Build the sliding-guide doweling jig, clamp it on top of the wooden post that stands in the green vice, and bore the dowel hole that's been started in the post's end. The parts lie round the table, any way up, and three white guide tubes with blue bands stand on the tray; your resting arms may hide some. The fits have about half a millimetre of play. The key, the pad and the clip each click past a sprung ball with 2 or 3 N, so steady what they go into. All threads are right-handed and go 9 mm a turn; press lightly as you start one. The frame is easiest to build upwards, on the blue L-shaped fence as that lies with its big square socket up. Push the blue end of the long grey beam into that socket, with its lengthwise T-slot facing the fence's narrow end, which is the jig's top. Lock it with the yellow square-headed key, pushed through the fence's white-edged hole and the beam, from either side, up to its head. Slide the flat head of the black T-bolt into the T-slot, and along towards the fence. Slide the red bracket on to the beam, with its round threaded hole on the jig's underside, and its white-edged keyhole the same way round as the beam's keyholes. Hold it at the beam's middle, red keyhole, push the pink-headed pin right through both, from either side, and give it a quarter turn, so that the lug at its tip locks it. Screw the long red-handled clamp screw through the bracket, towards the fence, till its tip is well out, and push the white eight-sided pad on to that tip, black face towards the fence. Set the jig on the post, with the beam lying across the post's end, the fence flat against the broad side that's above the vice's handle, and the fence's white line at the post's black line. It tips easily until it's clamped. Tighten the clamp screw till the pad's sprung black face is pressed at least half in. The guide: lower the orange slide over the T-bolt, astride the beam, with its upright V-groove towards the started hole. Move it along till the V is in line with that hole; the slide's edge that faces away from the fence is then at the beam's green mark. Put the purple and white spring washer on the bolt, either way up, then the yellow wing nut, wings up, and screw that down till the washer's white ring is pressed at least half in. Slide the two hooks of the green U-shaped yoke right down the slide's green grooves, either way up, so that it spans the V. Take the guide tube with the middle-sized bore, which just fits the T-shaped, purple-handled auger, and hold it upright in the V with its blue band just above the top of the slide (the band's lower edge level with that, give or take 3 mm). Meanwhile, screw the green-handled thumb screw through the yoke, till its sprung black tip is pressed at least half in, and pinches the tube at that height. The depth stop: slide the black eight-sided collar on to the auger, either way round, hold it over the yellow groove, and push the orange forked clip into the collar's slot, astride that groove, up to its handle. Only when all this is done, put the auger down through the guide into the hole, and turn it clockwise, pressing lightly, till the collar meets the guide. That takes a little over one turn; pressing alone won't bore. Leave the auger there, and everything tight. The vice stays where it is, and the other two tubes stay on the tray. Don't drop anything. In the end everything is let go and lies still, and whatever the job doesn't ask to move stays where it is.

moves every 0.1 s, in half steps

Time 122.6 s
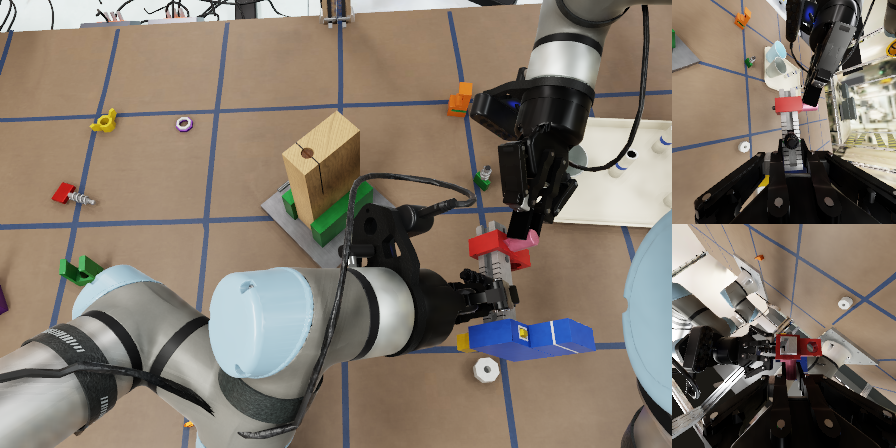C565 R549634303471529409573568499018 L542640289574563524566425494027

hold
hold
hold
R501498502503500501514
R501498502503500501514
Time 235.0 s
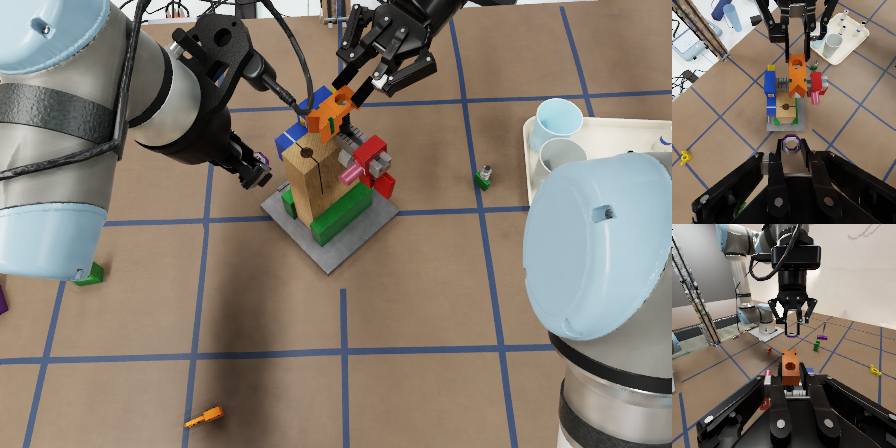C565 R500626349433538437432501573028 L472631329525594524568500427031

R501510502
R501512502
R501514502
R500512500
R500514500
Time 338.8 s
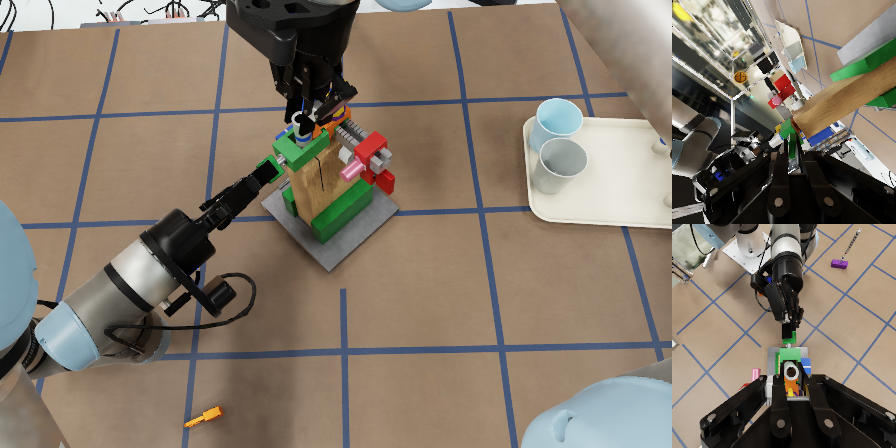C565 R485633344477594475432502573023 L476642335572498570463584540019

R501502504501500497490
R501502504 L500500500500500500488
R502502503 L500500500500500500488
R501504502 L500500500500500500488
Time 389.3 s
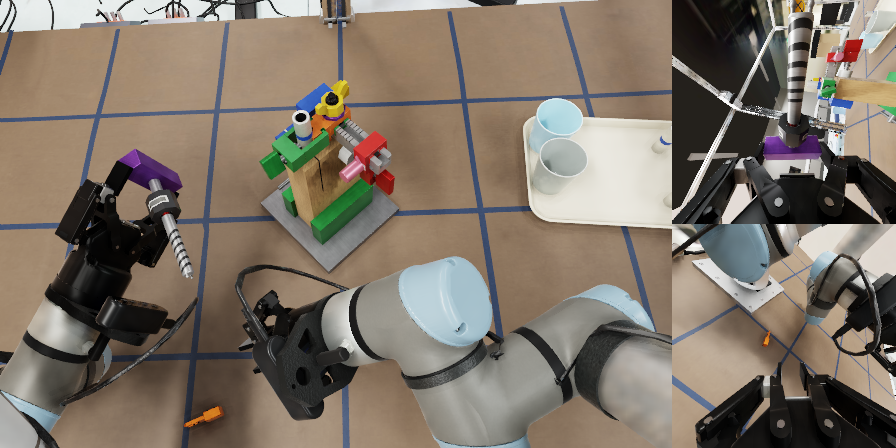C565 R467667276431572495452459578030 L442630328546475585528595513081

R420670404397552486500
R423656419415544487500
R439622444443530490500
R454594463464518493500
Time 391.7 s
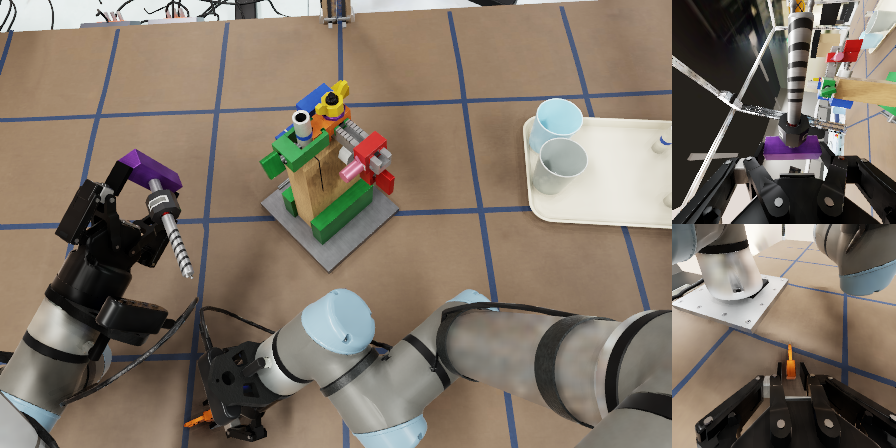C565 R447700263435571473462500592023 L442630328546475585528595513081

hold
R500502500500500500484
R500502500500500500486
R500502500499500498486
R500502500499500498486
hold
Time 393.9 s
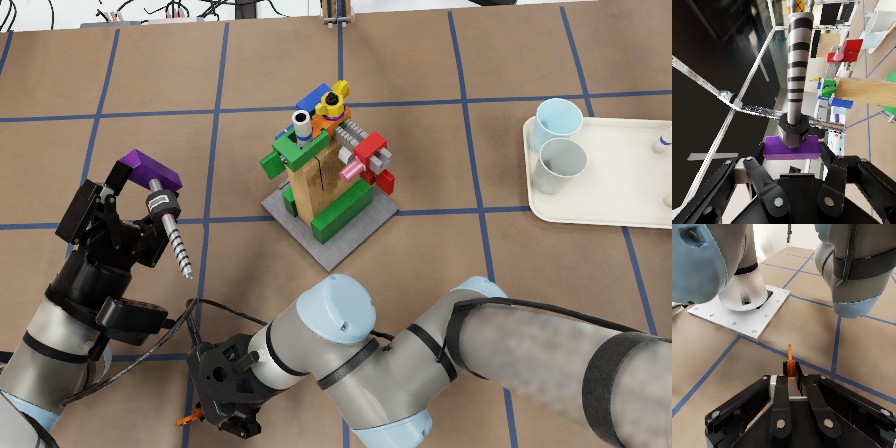C565 R448687264435571472455494589014 L442630328545475586528595513081

R589356573583408527490
R605348593596390532490
R617342607605378536490
R610328619609368538490
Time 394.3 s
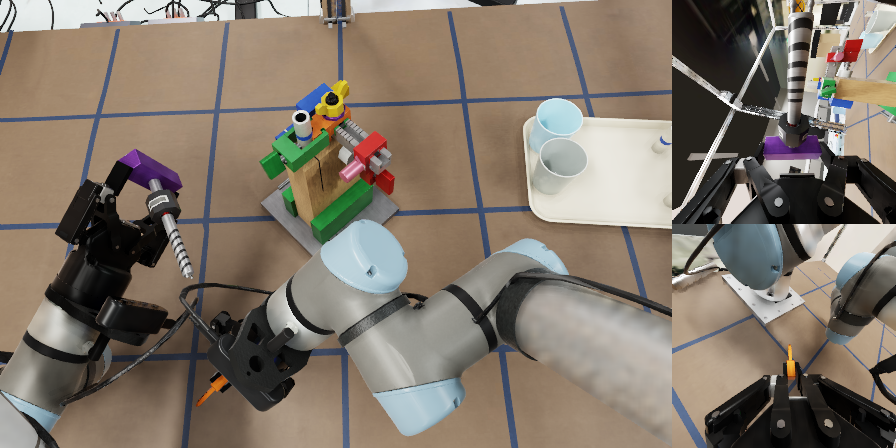C565 R458672273438573473429462560014 L442630328545475586528595513081

R605312629616360541490
R595296639621350542490
R587278646626340546490
R572262652632332547490
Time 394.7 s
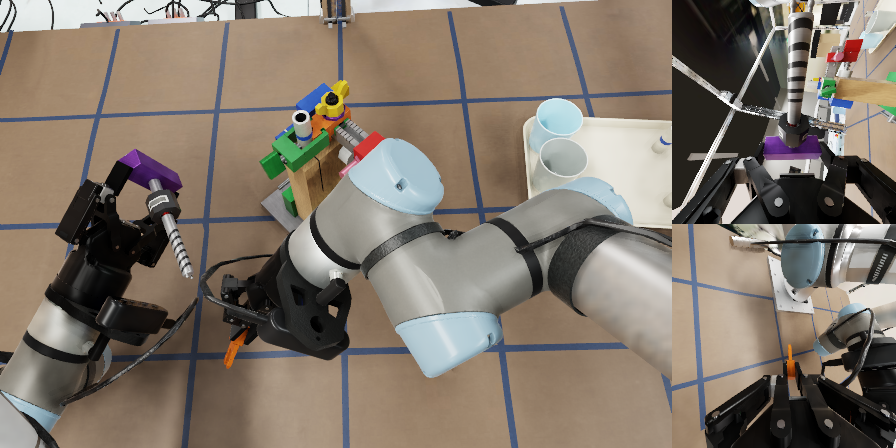C565 R466655285440576473420440508014 L442630328545475586528595513081

R558248656635324547490
R526238651637318551490
R494230646640312551490
R449236632638308552490
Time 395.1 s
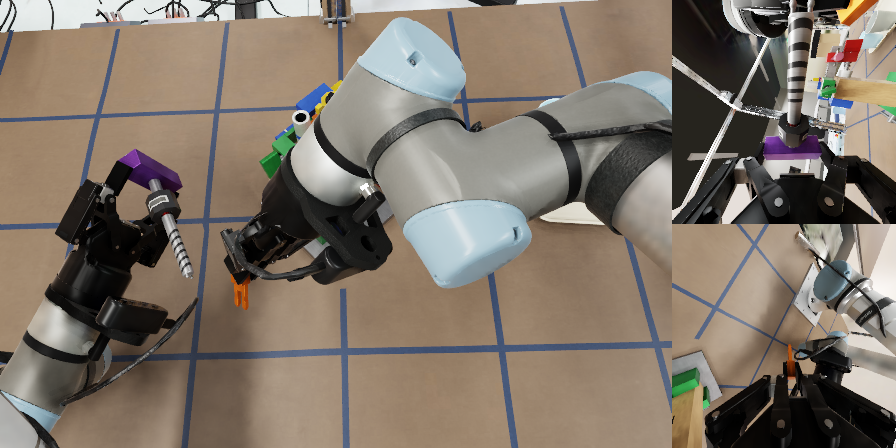C565 R469635298443578474440439448014 L442630328545475586528595513081

R408248621637306551490
R372288600629312549490
R343330578622320546490
R341386557603344540490
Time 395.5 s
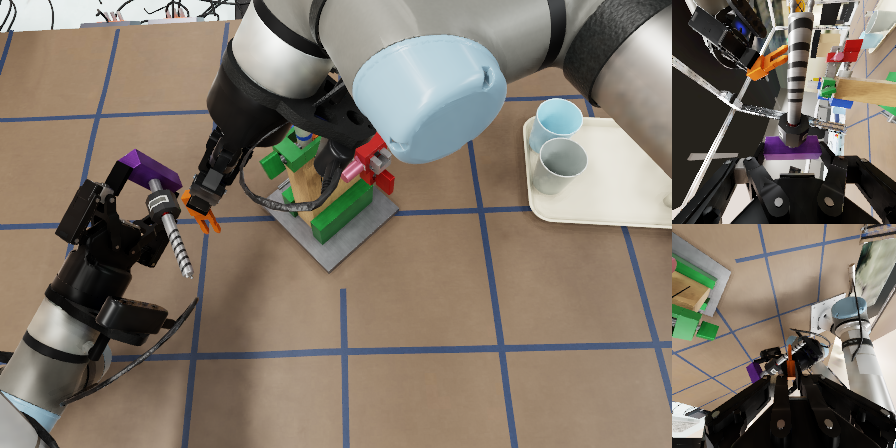C565 R460614309446580474495466406014 L442630328545475586528595513081

R349438540587368533490
R387490525562406524490
R430528513538442513490
R464540507519470507490
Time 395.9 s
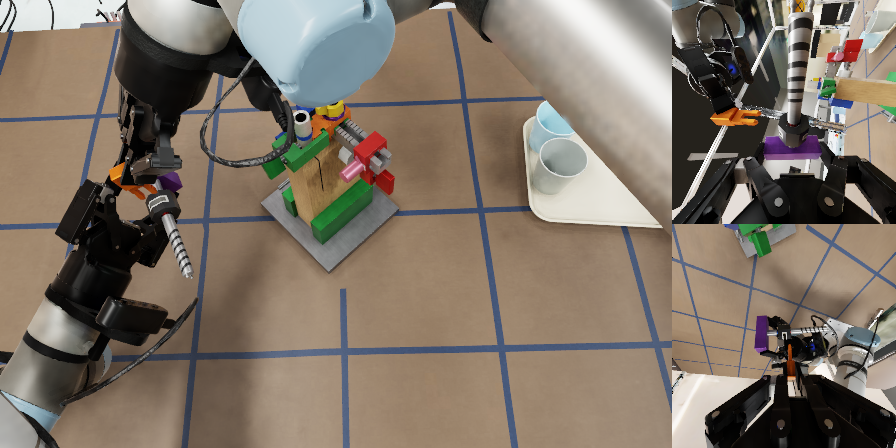C565 R445610313449582475540496408014 L442630328545475586528595513081

R484538506509486503490
R495528503504494502490
R500520500
R500512500
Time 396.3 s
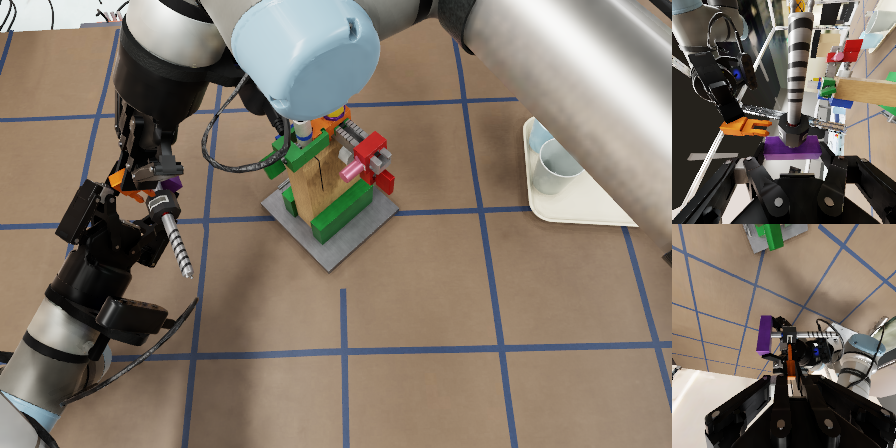C565 R444614314449582475544500410014 L442630328545475586528595513081

R502506499
hold
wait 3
R503502501
R504502502
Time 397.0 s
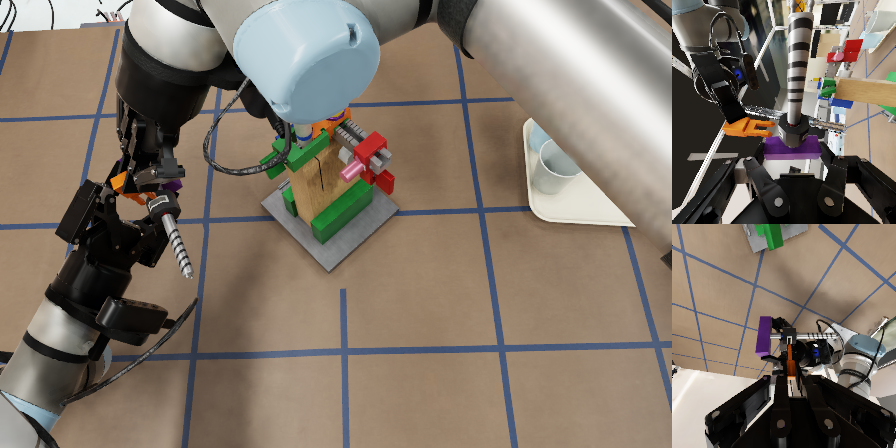C565 R444615314449582475544499410014 L442630328545475586528595513081

R505502504
R504500502
R504500502
R506502501
R507502503503500501490
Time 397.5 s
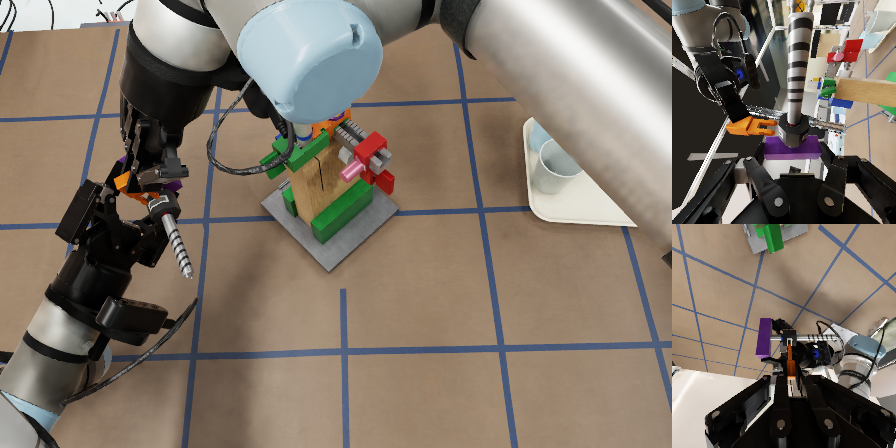C565 R445615314449582475544499410014 L442630328545475586528595513081

R506502501
R504502502
R504502502
R503502501
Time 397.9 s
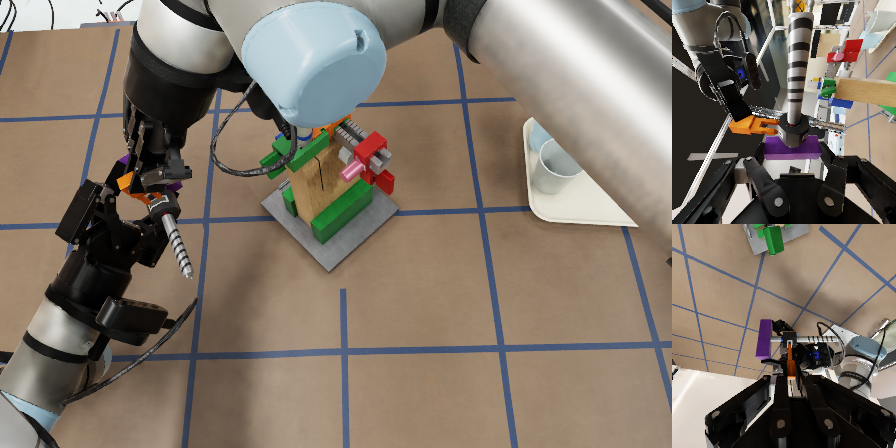C565 R445616314449582475544500410014 L442630328545475586528595513081

R503504501
R503504501
hold
R501504502
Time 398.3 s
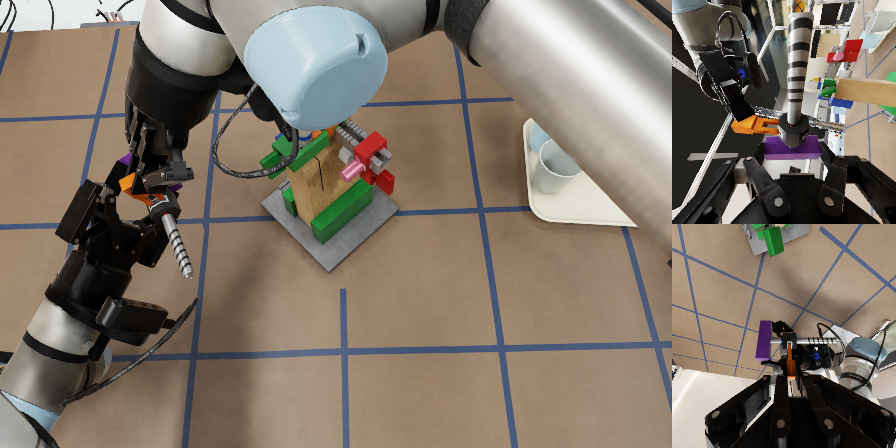C565 R445616314449582475544500410014 L442630328545475586528595513081

R501504502
hold
R501504502
R503506501
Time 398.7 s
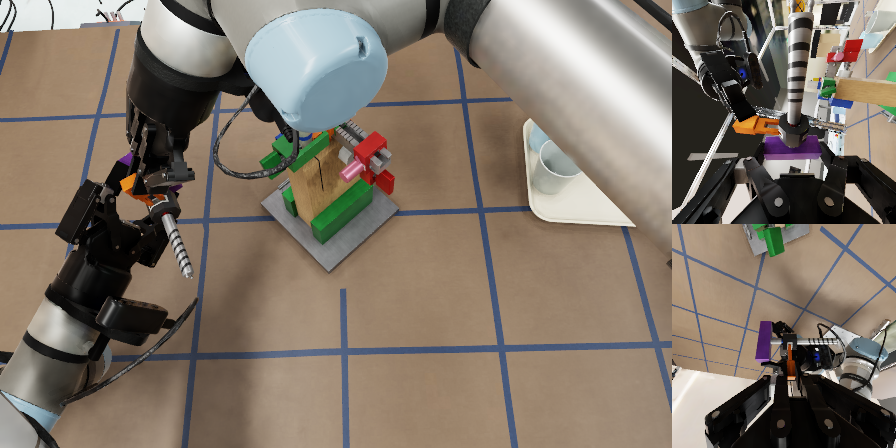C565 R445617314449582475544500410014 L442630328545475586528595513081

R503506501
R503506501
R501506502
R501504502
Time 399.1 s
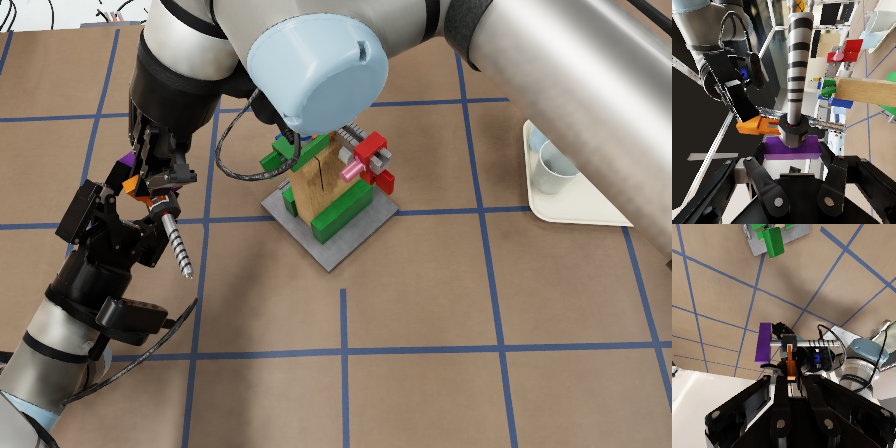C565 R445618315449582475544500410014 L442630328545475586528595513081

R501506502
R503504501
R503506501
R503506501
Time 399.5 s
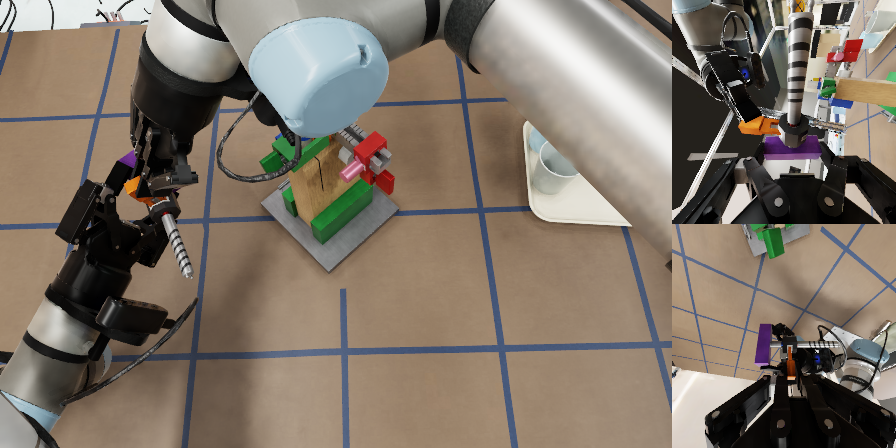C565 R446619315449582475544500410014 L442630328545475586528595513081

R503506501
R501506502
R501504502
R501504502
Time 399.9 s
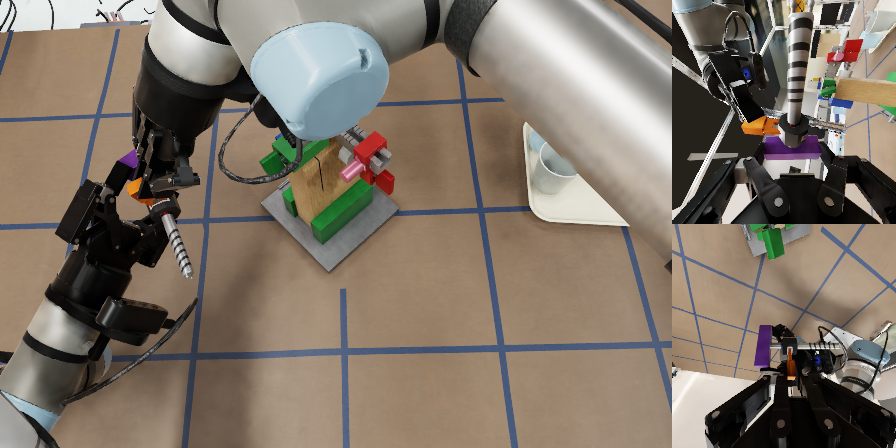C565 R446619315449582475544500410014 L442630328545475586528595513081

R503506501
R503506501
R503508501
R503506501
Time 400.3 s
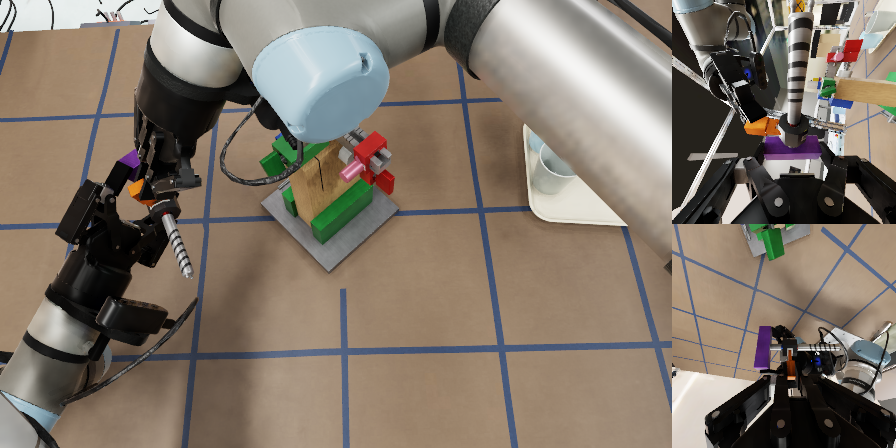C565 R446620315449582475544500410014 L442630328546475585528595513081

R503506501
R503506501
R503506501
R502506503
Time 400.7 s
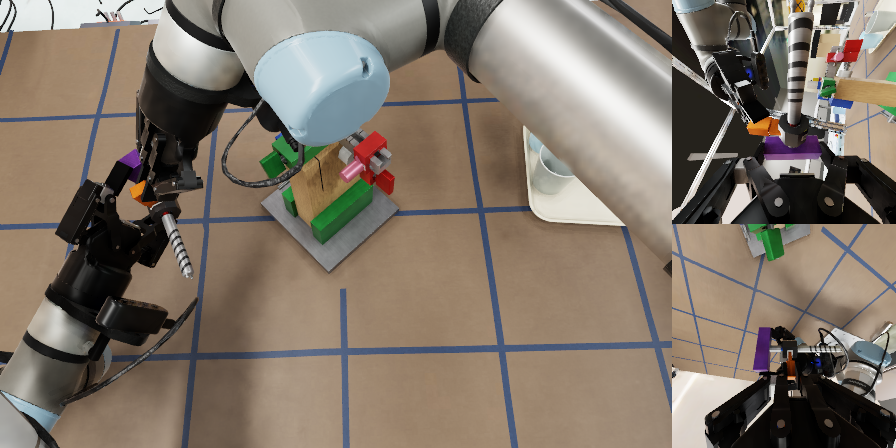C565 R446621315449582475544500410014 L442630328546475585528595513081

R501506502
R502506503
R502506503
R504508502
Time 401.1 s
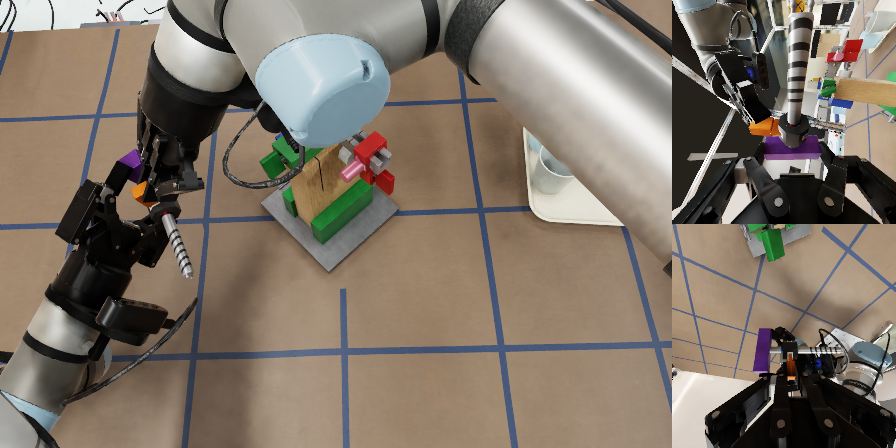C565 R446622315449582475544501410014 L442630328546475585528595513081

R504508502
R503508501
R503508501
R503508501
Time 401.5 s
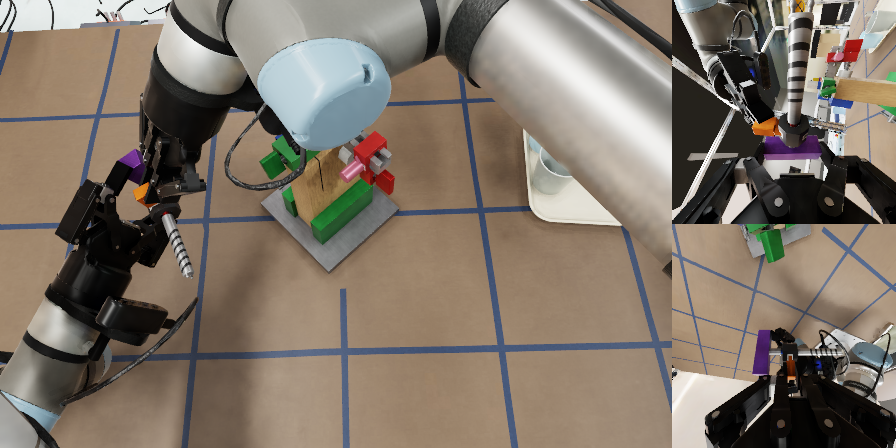C565 R446623315449582475544501410014 L442630328546475586528595513081

R501506502
R501506502
R503506501
R503506501
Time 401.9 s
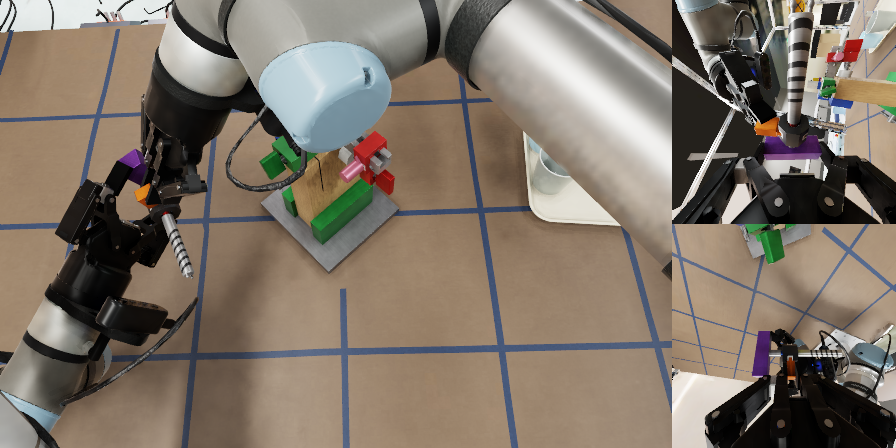C565 R446623315449582475544501410014 L442630328545475586528595513081

R504506502
R504508502
R501506502
R501506502
R500500500
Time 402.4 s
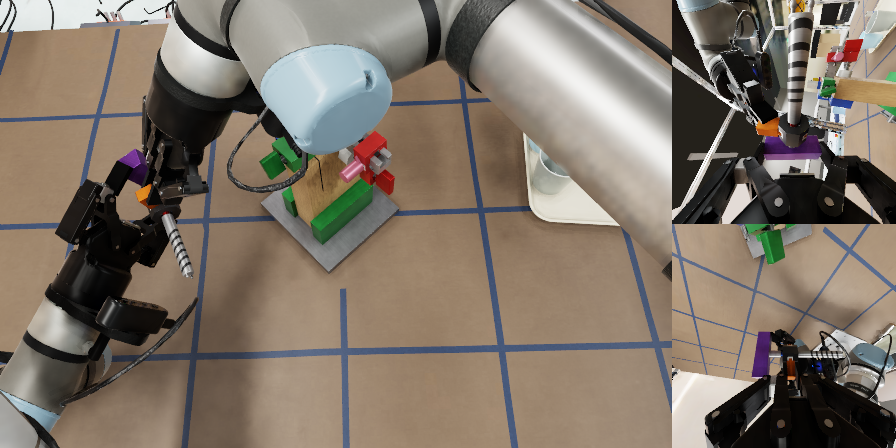C565 R446624315448582476544501410014 L442630328545475586528595513081

hold
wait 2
R500500500500500500514
R500500500500500500510
R500500500500500500510
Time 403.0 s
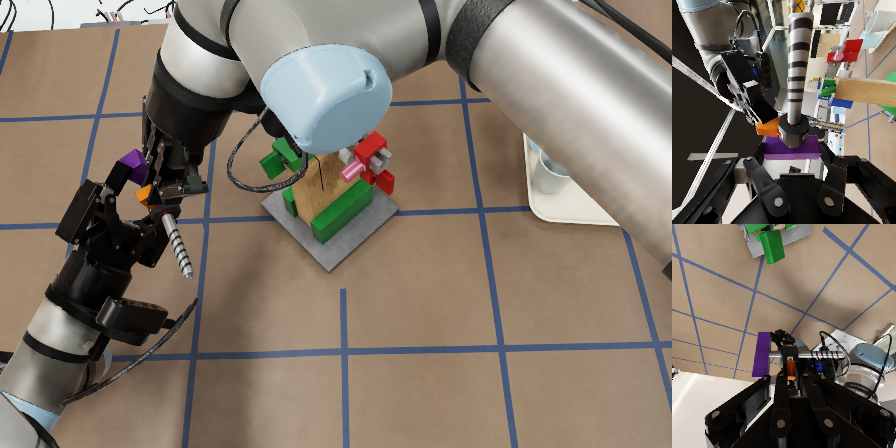C565 R446624315448582476544501410017 L442630328545475586528595513081

R500500500500500500510
R500500500500500500505
hold
hold
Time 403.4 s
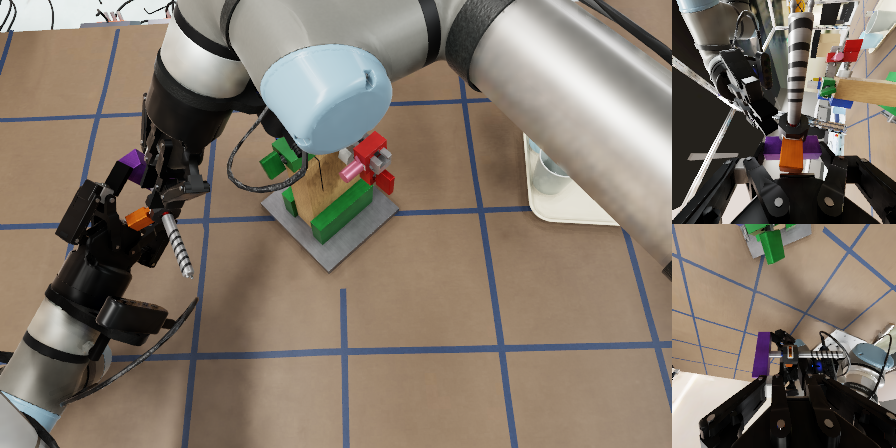C565 R446624315448582475544501410024 L442630328545475586528595513081

hold
hold
hold
hold
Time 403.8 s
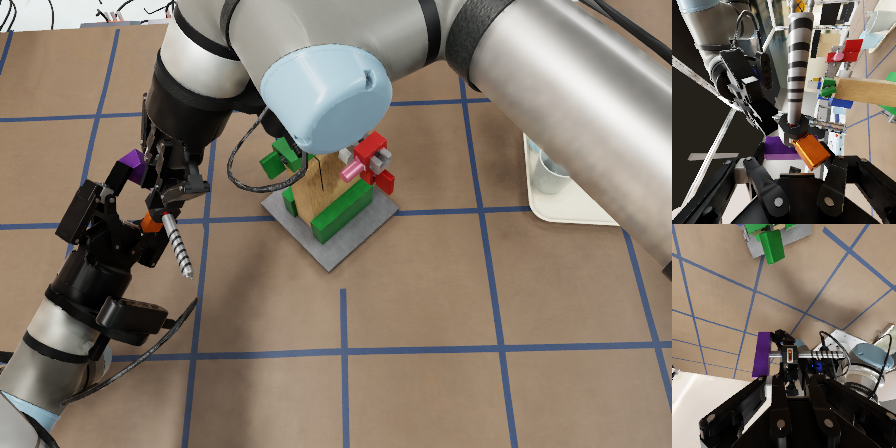C565 R446624315448582475544501410024 L442630328545475585528595513081

hold
hold
hold
R505492504
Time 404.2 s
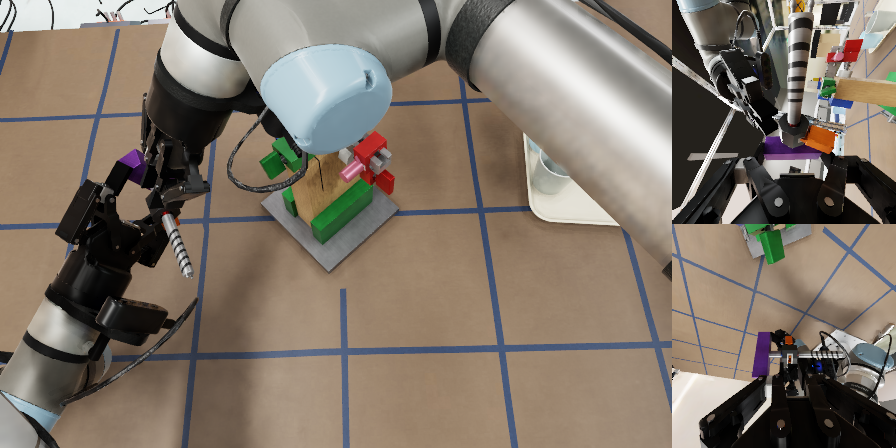C565 R446624315448582475544501410024 L442630328546475586528595513081

R511482505
R532450515500500500519
R550418525503498501519
R555406533529466497519 L505494504511500509490
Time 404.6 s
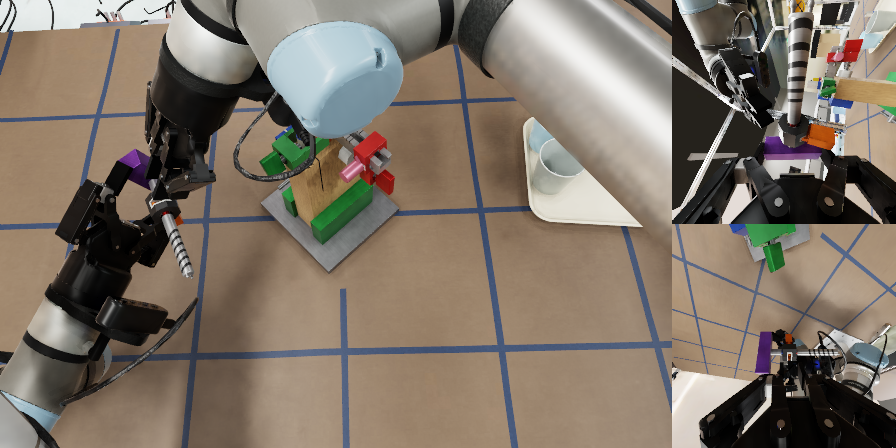C565 R449619317449582475544501410031 L442630328546475585528595513081

R557404539554432495519 L511486509522500522490
R550410546575400491506 L527466518548496547490
R544414552589378486500 L539452527570492569490
R536420558592364482500 L548438533591488586490
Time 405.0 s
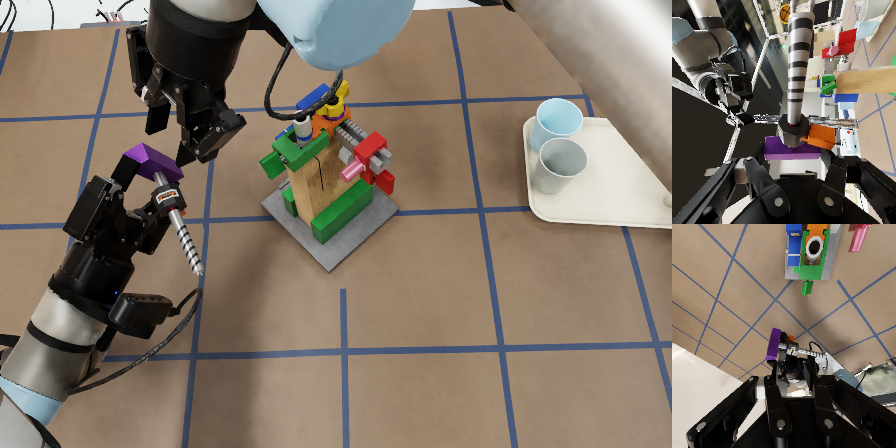C565 R456608322459589483573522435043 L445626330549469581511595529081

R531424561591356478500 L556428537606484595490
R529426565587350471500 L560422540617478597490
R527426566582348467500 L563420540625474597490
R524430566571354462500 L564418539629470592490
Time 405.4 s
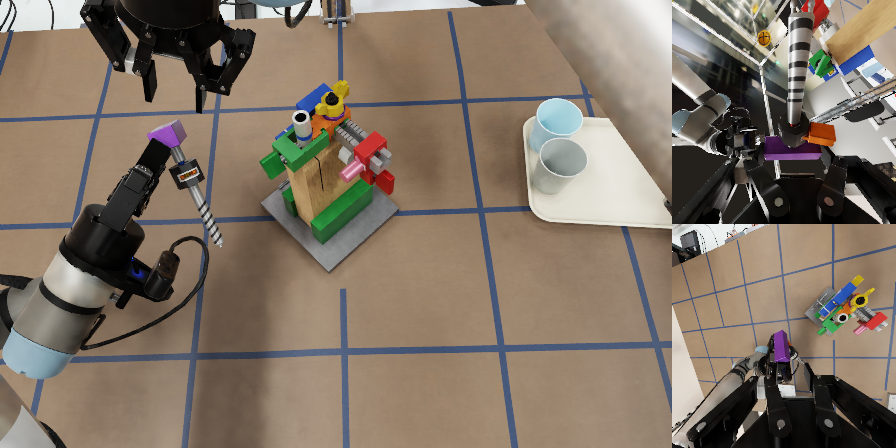C565 R459599330474597498597526498043 L452617334559456568473568568081

R522434562564362460500 L564418539632466587490
R519446550549388465500 L562416536635462581490
R514458539538412470500 L561414534638462574490
R509474525524442479500 L547420524606470555490
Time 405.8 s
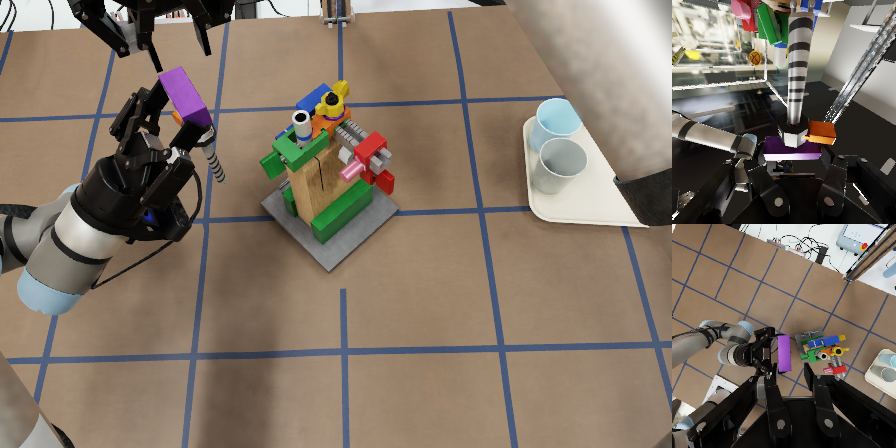C565 R462592337487598512587506549043 L459607339568446549447509584081

R504484514514466488500 L536426514574480535490
R502492506507482493500 L523444506541488518490
R499498503502492496500 L514456500521494510490
L509470499509498503490
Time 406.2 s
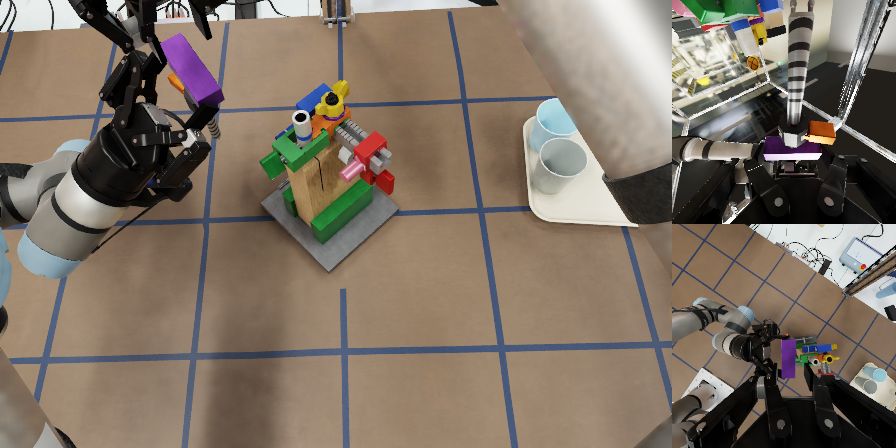C565 R462590338489598515581500558043 L462600340572443540442484580081

L504482499
L502490499
L502494499
hold
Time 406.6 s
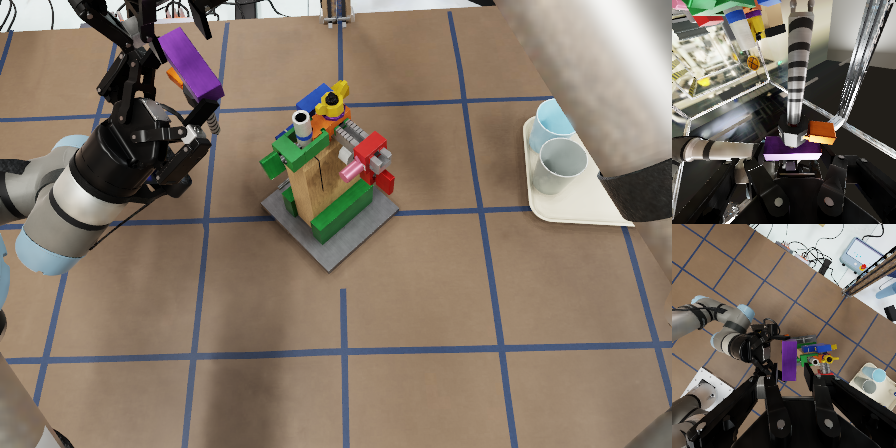C565 R462591338489598514581500559043 L463598340572443540442482580081

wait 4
R498510501
R498522504502500499500
R496542505
R496556508
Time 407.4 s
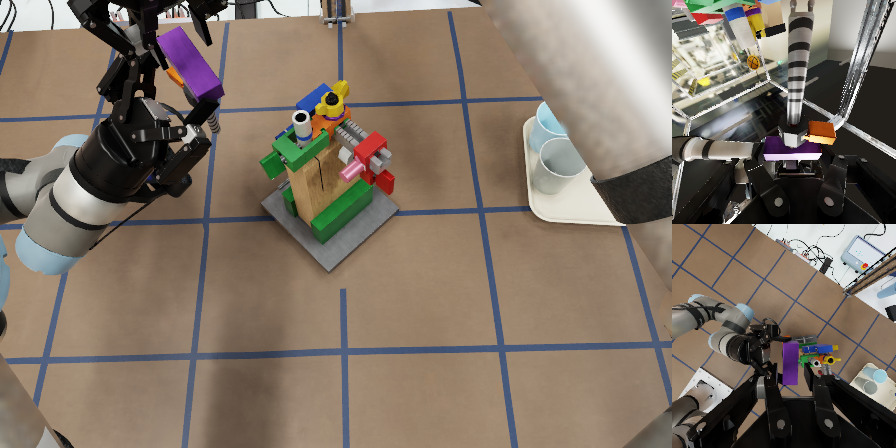C565 R462594339490598514581500559043 L463598340572443539442482580081

R497554507
R497550507
R498536504
R499526503
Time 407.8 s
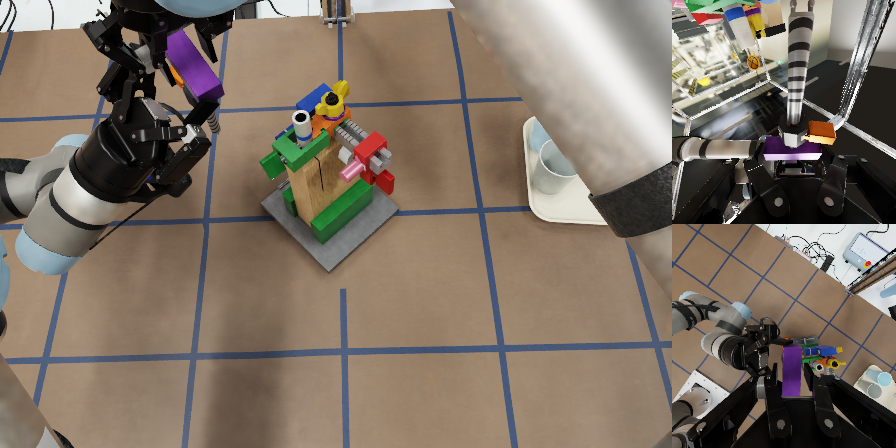C565 R461600339490598515581499559043 L463598340572443539442482580081

R501514502503502501460
R500506500503502501460
R500500500503502501460
hold
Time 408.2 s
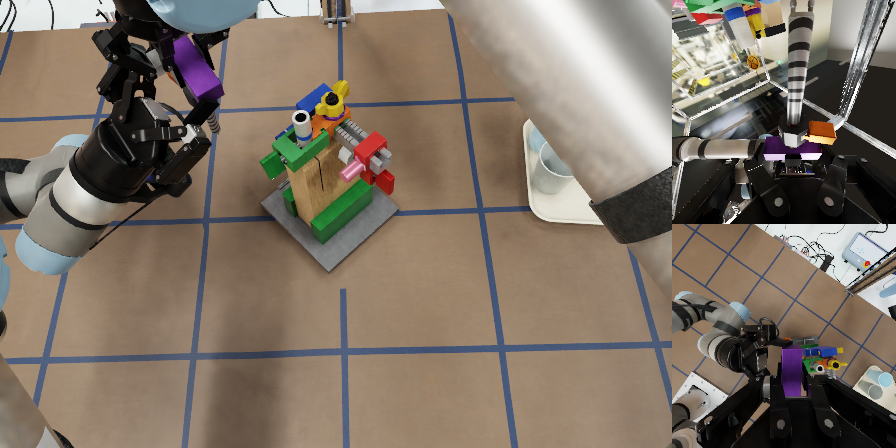C565 R461602340491598515581499558029 L463598340572443539442482580081

R499496498500500500470
R499496498500500500470
R501496497500500500470
hold
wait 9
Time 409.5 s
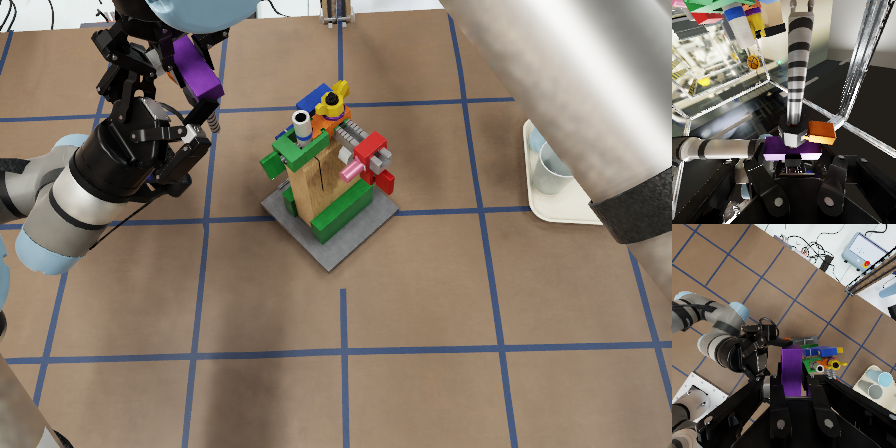C565 R461602340491598516581498558029 L463598340572443539442482580081

L498502501500500500514
L498502501500500500507
L498502501500500500507
L500502500500500500507
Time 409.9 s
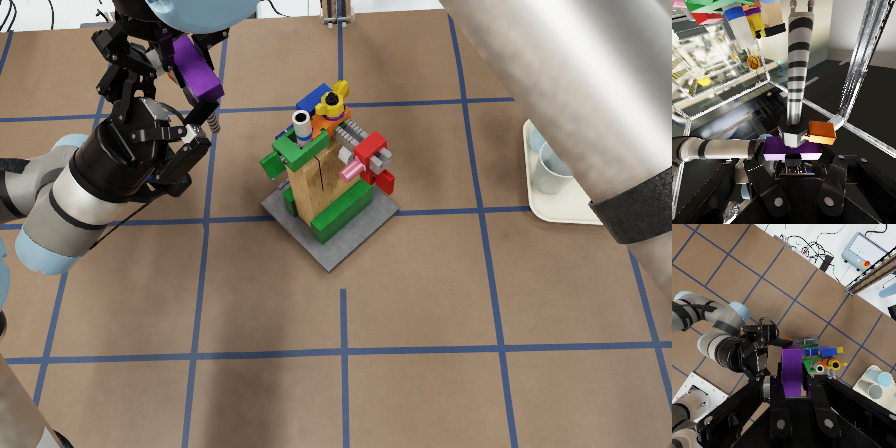C565 R461602340491598515581498558029 L463598340572443539442482580084

L500502500500500500507
hold
hold
hold
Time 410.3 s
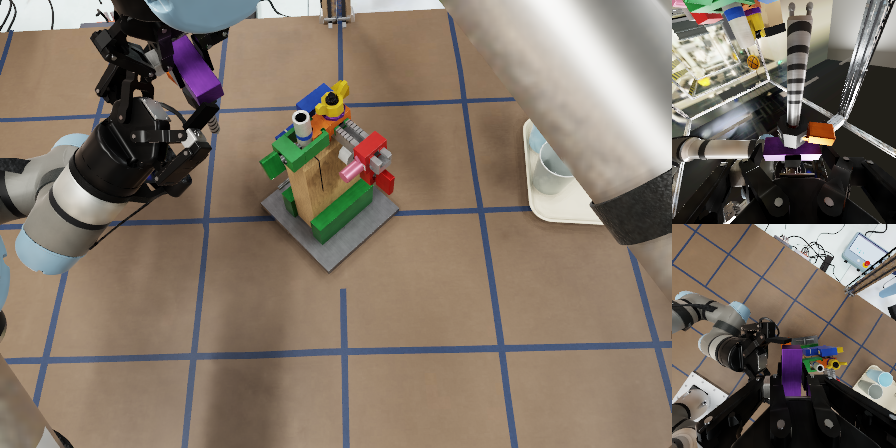C565 R461601339491598516581499558029 L463598340572442539442482580087

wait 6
L494504499
L489508495
L471522486
L456536477500496500500
